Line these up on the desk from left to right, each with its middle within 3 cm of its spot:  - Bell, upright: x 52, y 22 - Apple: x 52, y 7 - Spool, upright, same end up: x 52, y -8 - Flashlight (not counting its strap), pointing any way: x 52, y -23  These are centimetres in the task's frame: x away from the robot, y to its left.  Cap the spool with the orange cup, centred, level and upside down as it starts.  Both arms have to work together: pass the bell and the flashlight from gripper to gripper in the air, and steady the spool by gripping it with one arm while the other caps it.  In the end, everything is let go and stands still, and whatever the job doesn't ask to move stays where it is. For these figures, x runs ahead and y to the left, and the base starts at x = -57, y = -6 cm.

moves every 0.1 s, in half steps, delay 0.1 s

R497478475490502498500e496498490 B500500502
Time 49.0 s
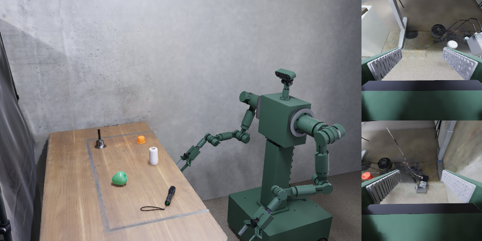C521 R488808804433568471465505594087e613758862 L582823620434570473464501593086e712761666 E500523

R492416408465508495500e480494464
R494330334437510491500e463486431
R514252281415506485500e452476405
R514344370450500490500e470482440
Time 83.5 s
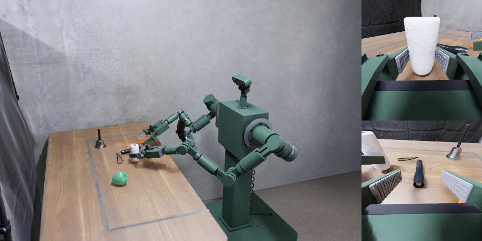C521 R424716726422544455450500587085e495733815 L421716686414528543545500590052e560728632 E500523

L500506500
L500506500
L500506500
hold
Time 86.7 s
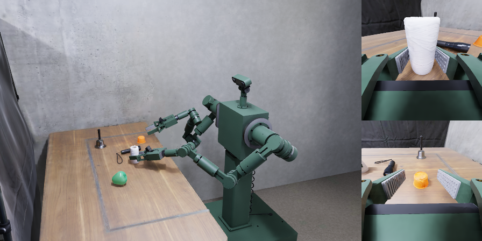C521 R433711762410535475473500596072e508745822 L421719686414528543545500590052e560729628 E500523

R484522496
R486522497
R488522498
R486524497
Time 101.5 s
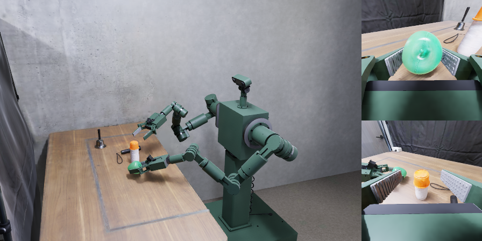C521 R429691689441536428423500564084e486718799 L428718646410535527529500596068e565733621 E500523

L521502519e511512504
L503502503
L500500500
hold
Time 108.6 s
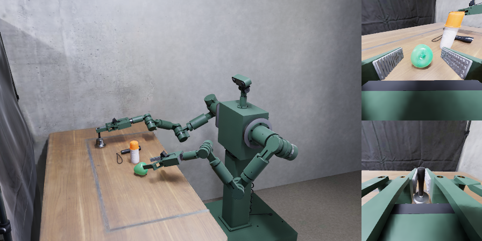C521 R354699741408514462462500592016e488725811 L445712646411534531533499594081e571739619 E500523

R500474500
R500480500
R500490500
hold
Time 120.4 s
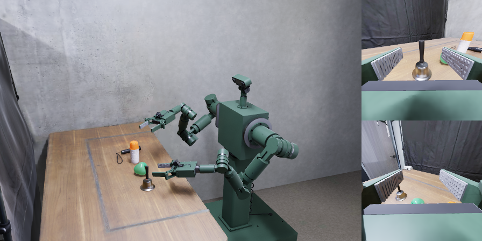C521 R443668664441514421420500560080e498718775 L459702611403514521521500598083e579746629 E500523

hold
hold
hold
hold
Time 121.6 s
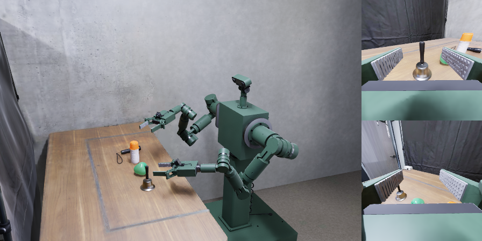C521 R443668664441514421420500560080e498718775 L460701611403514521521500598083e579745628 E500523

hold
hold
hold
hold
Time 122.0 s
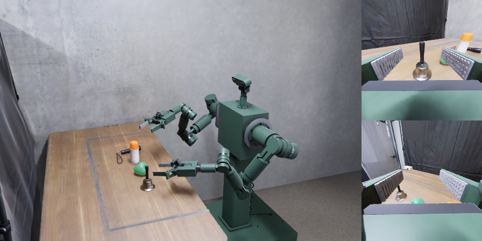C521 R443668664441514421420500560080e498718775 L460701611403514521521500598083e579745628 E500523

done
